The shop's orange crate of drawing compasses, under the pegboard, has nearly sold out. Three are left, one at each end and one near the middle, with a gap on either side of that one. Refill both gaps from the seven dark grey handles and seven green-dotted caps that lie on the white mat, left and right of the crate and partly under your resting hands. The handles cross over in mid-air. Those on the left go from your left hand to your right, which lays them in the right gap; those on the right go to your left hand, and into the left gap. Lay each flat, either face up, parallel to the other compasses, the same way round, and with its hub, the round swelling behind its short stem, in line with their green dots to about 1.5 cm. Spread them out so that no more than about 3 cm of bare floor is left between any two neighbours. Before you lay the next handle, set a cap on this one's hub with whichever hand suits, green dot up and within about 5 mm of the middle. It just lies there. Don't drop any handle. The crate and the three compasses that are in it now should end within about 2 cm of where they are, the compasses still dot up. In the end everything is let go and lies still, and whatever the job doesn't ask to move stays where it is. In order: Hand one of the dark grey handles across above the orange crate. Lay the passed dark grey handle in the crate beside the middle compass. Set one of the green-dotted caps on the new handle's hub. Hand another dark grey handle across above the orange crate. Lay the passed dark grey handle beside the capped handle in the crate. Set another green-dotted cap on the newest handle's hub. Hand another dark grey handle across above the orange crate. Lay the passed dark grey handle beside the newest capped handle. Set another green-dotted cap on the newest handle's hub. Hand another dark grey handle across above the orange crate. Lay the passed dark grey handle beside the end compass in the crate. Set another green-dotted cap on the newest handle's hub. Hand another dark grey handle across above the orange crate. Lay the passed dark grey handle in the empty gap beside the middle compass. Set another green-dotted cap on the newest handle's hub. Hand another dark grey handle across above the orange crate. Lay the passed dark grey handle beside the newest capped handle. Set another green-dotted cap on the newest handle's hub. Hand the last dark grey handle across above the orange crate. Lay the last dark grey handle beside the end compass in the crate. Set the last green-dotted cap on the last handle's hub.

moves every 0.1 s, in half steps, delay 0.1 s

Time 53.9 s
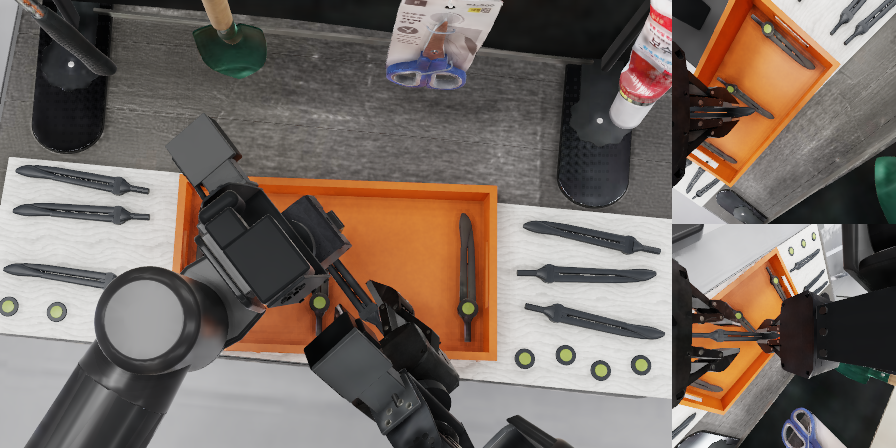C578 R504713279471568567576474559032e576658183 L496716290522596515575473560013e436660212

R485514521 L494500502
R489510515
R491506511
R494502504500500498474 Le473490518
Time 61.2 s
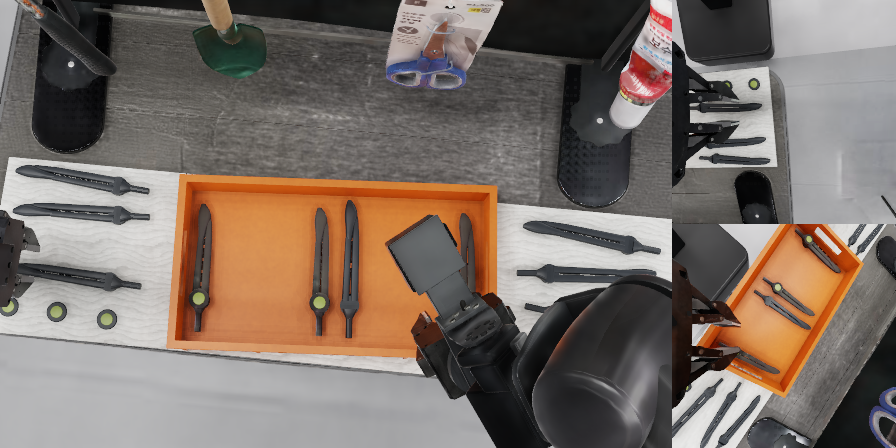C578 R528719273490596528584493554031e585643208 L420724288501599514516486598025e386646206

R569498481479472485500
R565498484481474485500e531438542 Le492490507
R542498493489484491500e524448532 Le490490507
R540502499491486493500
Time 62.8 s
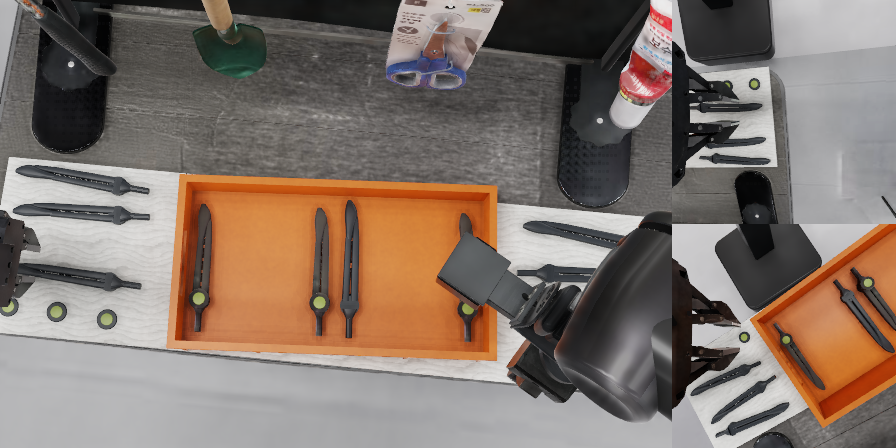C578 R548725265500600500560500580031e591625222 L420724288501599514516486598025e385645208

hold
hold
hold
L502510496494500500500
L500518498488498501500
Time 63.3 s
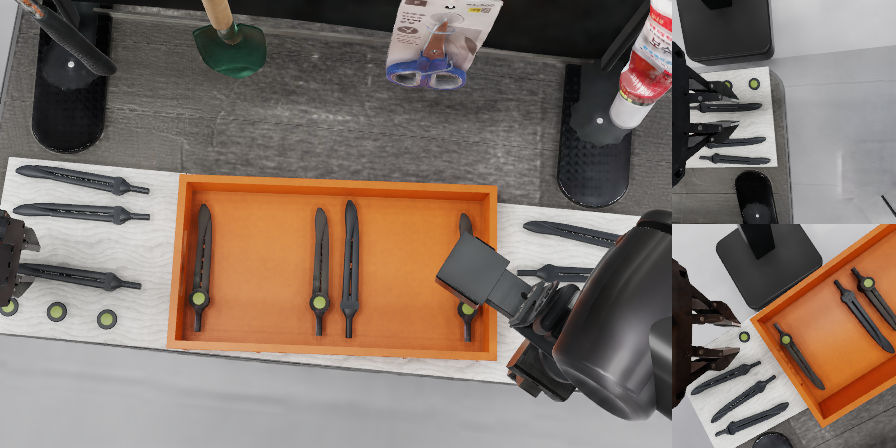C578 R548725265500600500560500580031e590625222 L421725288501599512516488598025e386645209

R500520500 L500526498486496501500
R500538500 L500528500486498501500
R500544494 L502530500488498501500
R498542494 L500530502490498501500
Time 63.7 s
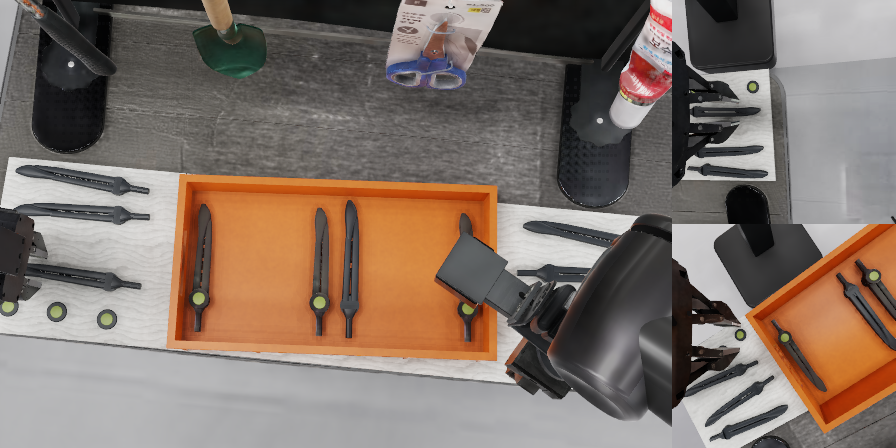C578 R548730266500600500560500580031e589626222 L421730287500600503514497599025e389646212

R498534496 L500528500494498500500
R498528496 L498526500
R500520496 L498518500
R498514496 L498512500
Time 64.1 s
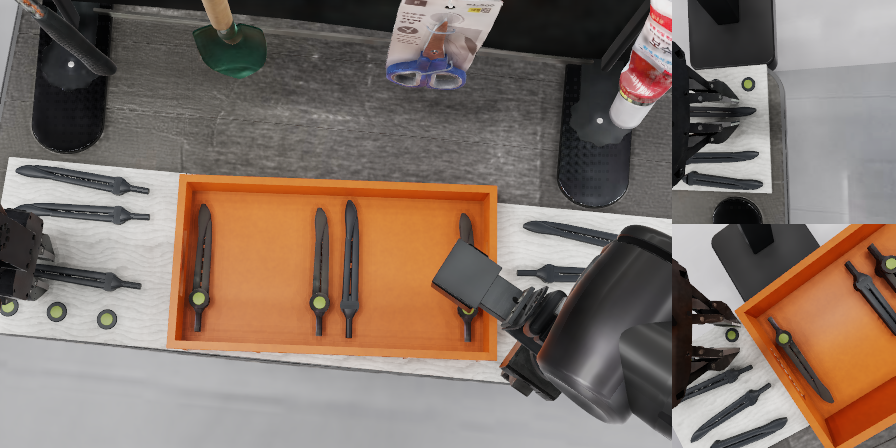C578 R548736266501600500560500580031e587629222 L421735287500600500514500599025e392647214

R498508498500500502482 L498506502500500500480
R498504498500500502482 L500504500500500500481e497494508
R500504498500500500486 L500502500500500500488e497492508
R502500496500500500493 L498502500500502502494
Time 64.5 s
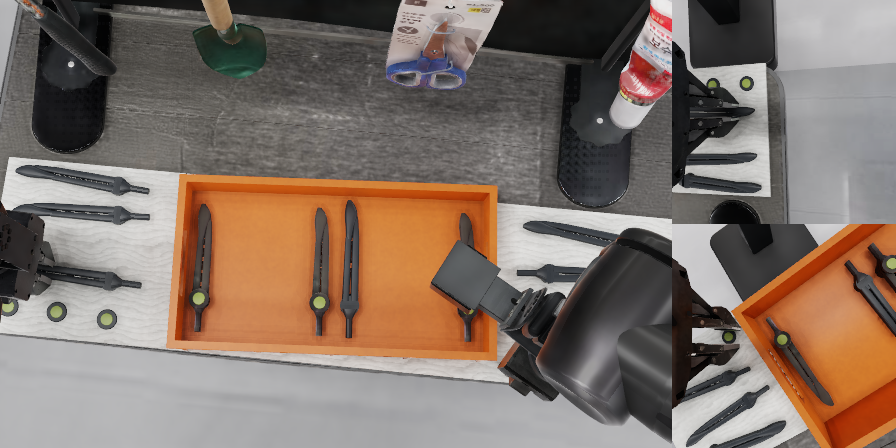C578 R548736266500600500560500580020e587629222 L421736287501600500514500599012e392647215

R502498496500500500493 L498502500500500502494
R502498496500500500493 L498502500500500500494
R502486500 L498494500
R500470500 L498486500
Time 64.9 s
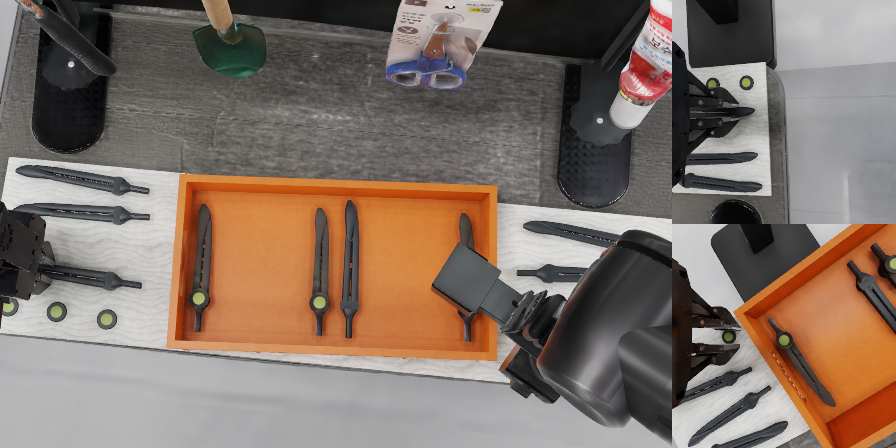C578 R548735265500600500560500580020e588628222 L421736288500600500514500599013e391646215

R500452504500494500490 L500472500506500500490
R500442506500488500490 L502462502510500499490
R485440511502480500504 L500458500514506499490
R473444516502476500500 L502458500516514497490
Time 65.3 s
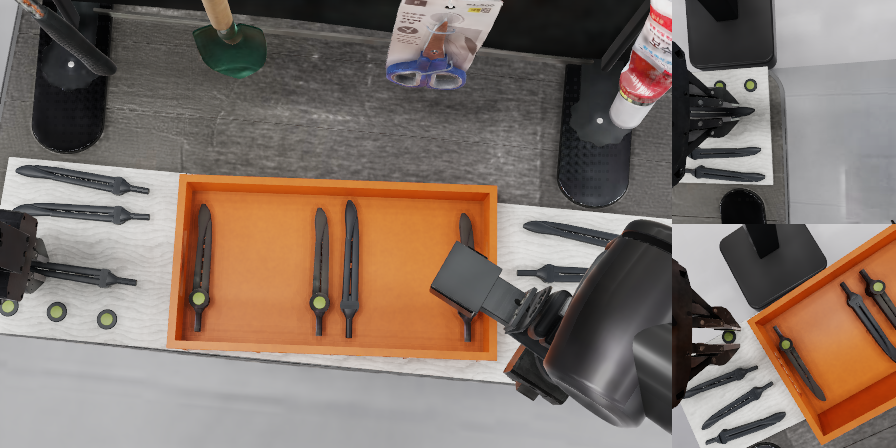C578 R547725265501600499553500585020e589624224 L421729288501600506515493599013e387644212

R451462519502472502490 L500464500514524497490
R439480524502472502490 L500472500514530497490
R431492521500472500504 L500474502512532497490
R433496523502472500500 L502474498510534497490
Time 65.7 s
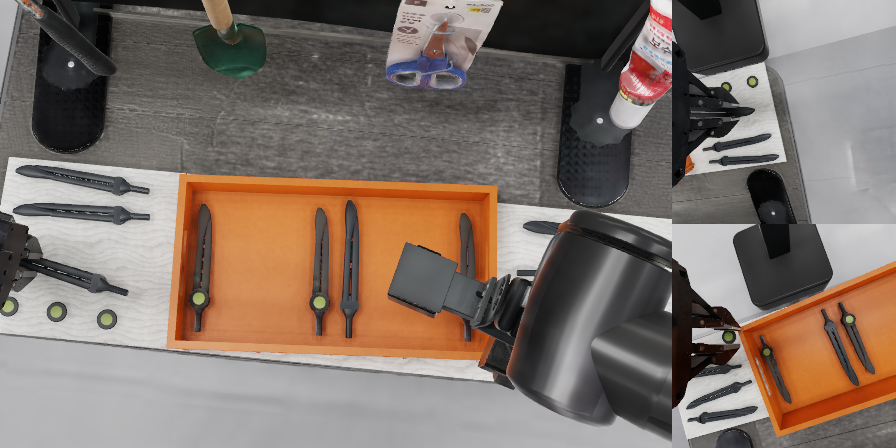C578 R537721268500600499536501593020e584619230 L421723288505599516534483593013e380640209

R431498523502470500490 L508472501510534497490
R433498521500470500490e446482538 L510474501508534497490
R433498523500472500504 L518480505508534495490
R435496524502472500500 L521484509506534496490
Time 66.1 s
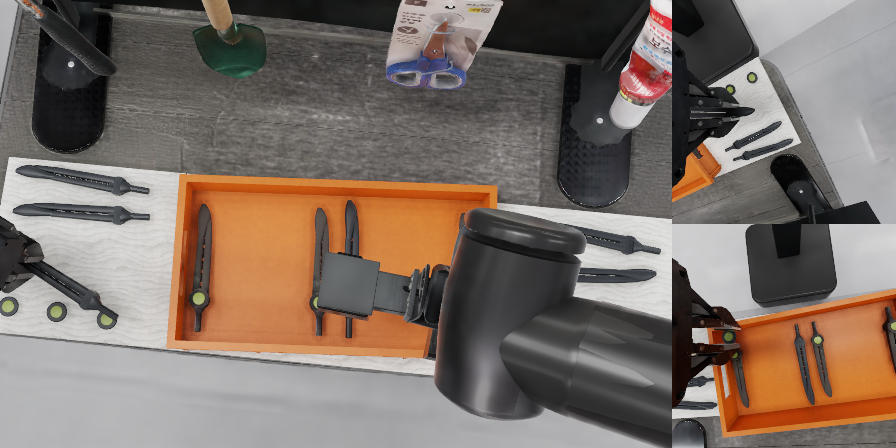C578 R524721272500600499517501599020e574617236 L424718288513597520555476580013e376635209

R433498523502472500490 L521492509504534498490
R437500520500474500490 L519494511504532498490
R461500513500482500504 L513496507502518498490
R469502510502486500500 L502496506
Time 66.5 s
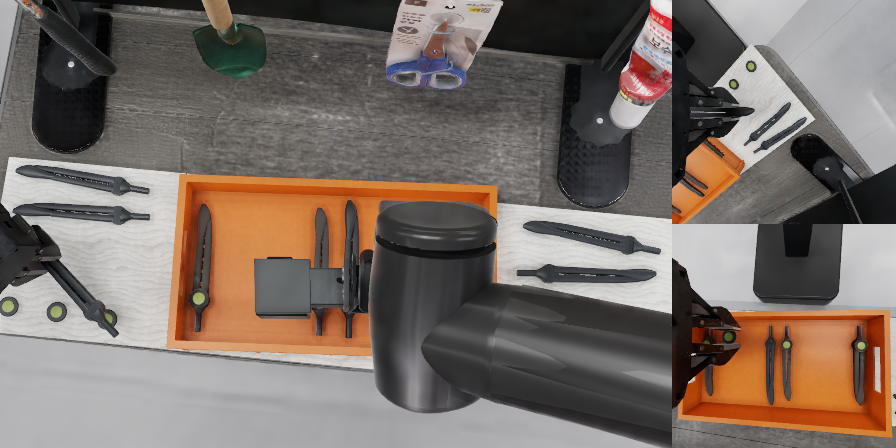C578 R512720276500600500500500600020e564615241 L428717289519597518570474566013e376633211

R471506510500486500490
R466506508500486500490
R474504508500490500504
R484502503500494500500e490512497
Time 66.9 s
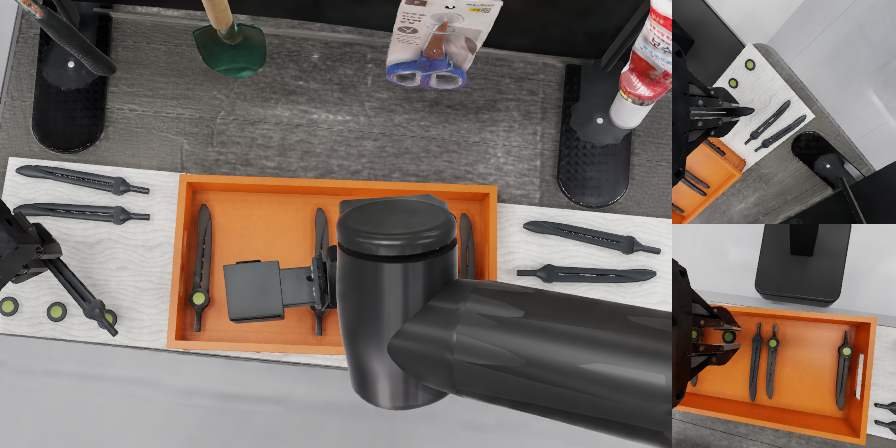C578 R507722278500600500492500600020e560615242 L428717289519597518570474566013e376633212

R488504505500494500490e494514496
R486508499498494502490
R484508501500494500504
R486508501500494500500
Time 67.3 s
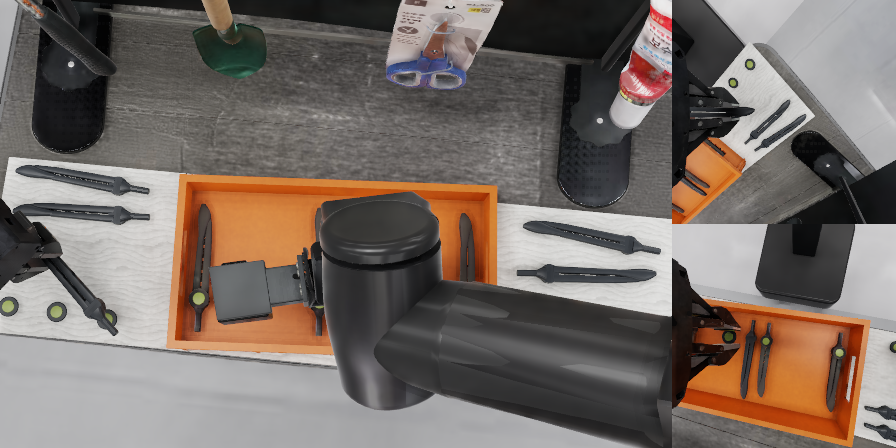C578 R505722279500600500488500599020e557617242 L428717289519596518570474566013e376633212

R484506501500494500490
R490506501
R492504499500496500504e500512496
R498502498e504512496
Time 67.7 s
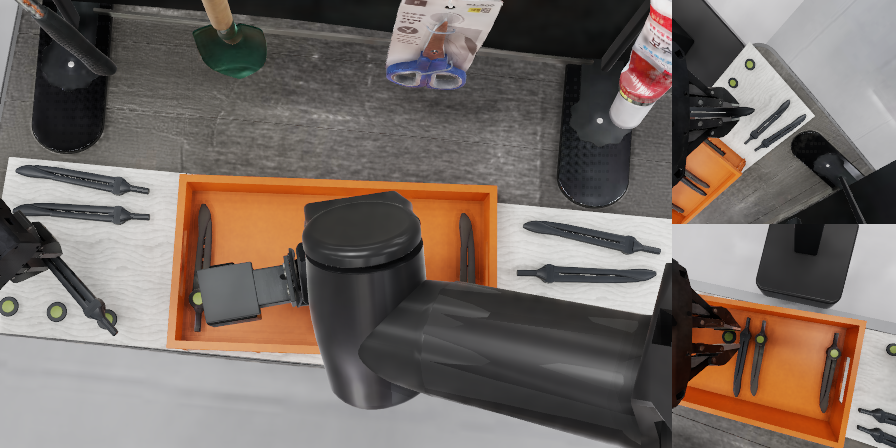C578 R503723280501600501484499599020e556617242 L428717289519596518570474566013e376633212

R500502494498500502490
hold
R500500498498500500504
hold
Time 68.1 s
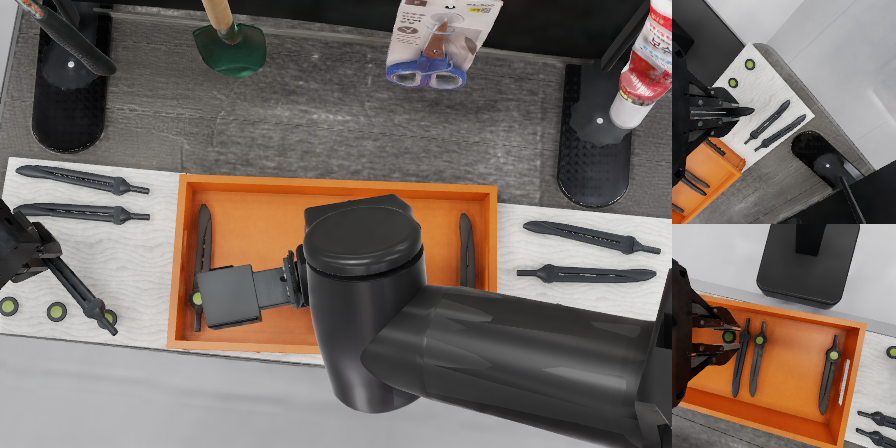C578 R503723279500600500484500599020e556618242 L428717289519596518570474566013e376633212

R498500502500500500490
hold
R498500500500500500504
hold
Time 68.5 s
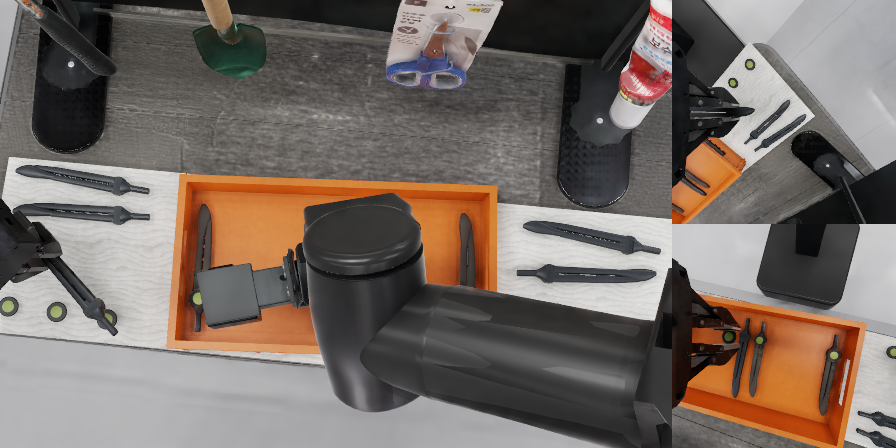C578 R503723279500600500484500599020e556618242 L428717289519596518570474566013e376633212

R500500500500500500490
hold
R500500500500500500504
R500518498
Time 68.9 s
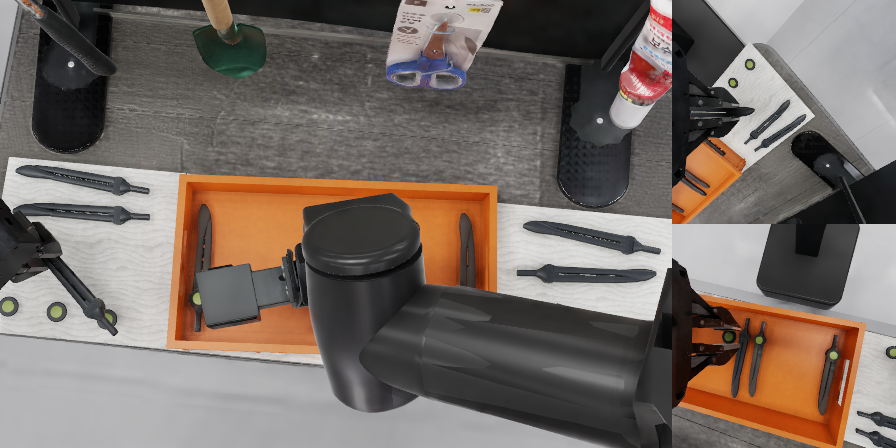C578 R503723279500600500484500599020e555619241 L428717289519596518570474566013e376633212

R500534498500502500490
R500540494
R500538494500500500504
R500528496
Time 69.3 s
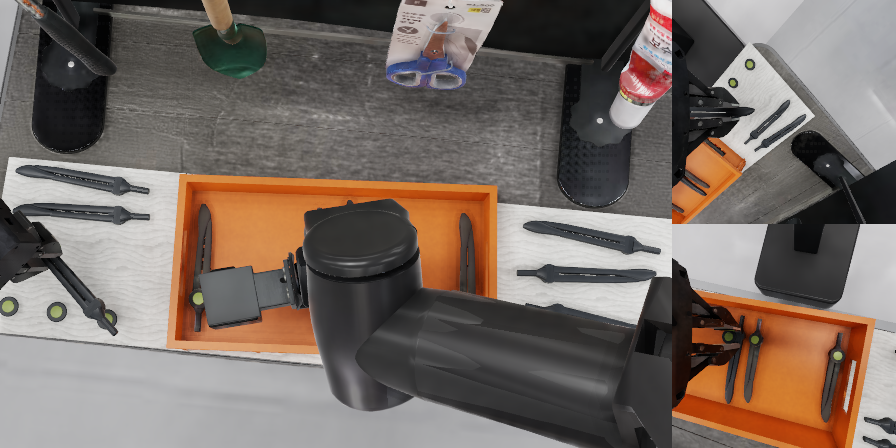C578 R502730279500600500485500599020e554623240 L428717289519596518570474566013e376633212

R502520496500500500490e499524488
R502512498e501520490
R502510494498502500504
R504506498
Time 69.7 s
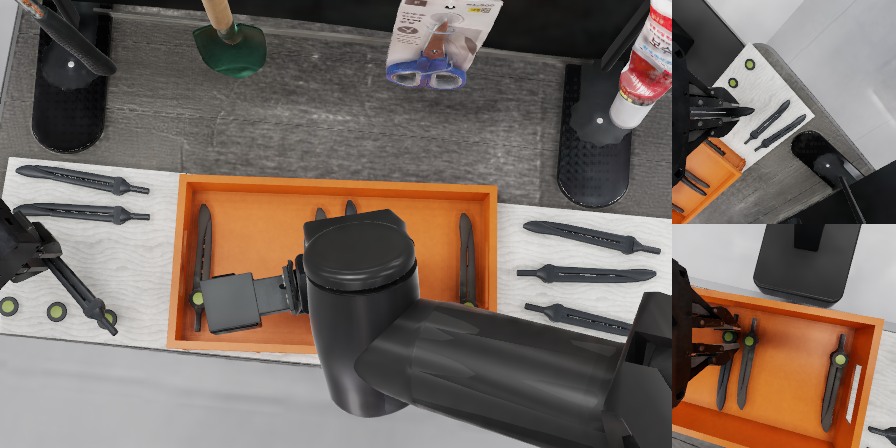C578 R502732279500600500485500599020e553626239 L428717289519596518570474566013e376633212

R500502500500500500490
hold
R500502500500500500504
Re504510494
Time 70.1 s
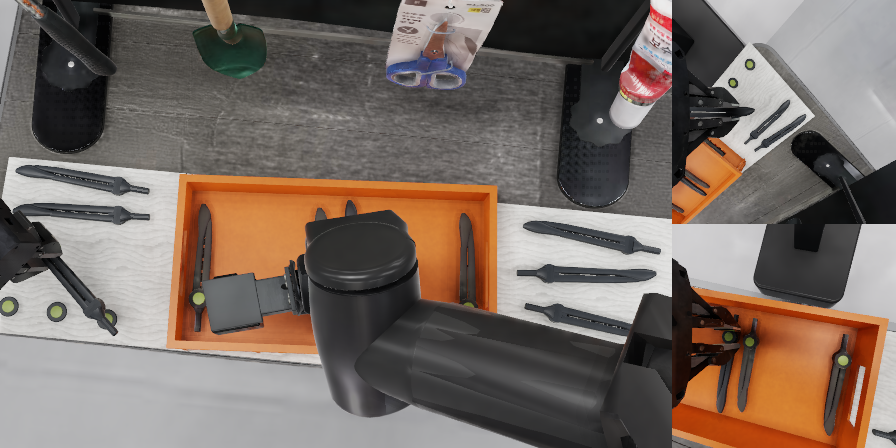C578 R503733279500600500485500599020e553626238 L428717289519596518570474566013e376633212

R500500500500500500490e504510494
R502502496498502500514
R502502500500500500512
R502500504500500500509 L516500499
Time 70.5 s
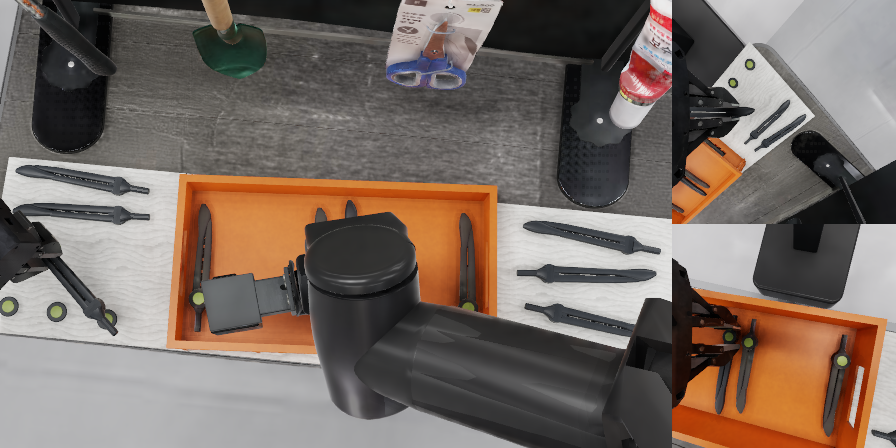C578 R502733278500600500485500599029e553627238 L428717289519596518570474566013e377634212

L530500500
R502490500 L552500499
R500482500 L560498500
R500468502502500502500 L570496499
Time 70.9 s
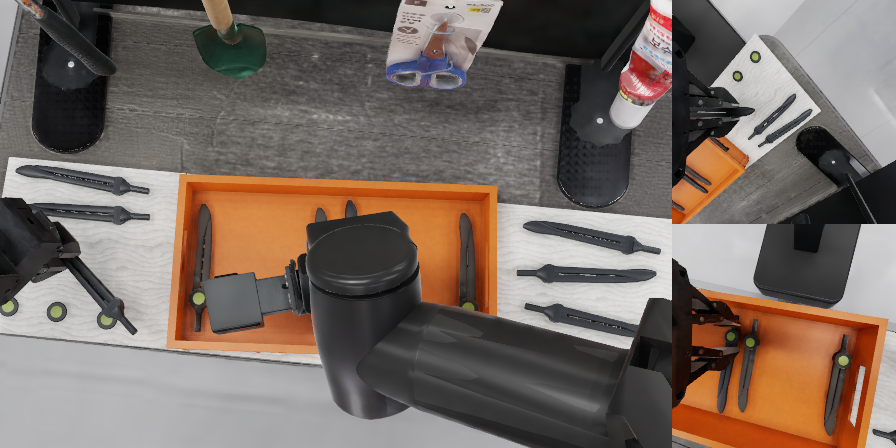C578 R503732278500600500485500599030e555627238 L435717289519597518570474567013e380636213

R498458504502502502500e528494498 L572496499
R500460504509514511500e547510485 L574496499
R496470498514526523500 L572498499
R505478490514528525500 L572496501
